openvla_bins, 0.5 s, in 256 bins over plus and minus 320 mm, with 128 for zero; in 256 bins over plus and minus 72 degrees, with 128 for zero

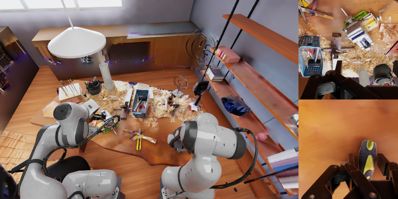R 253 416 1092, -3 74 67, -100 -4 0, 48. L -338 118 824, -3 21 98, -100 -2 -2, 89. Camera 1114, 3 -64 -76

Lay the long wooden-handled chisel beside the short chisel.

107 99 105 138 100 99 149 128 128 128 128 128 128 255
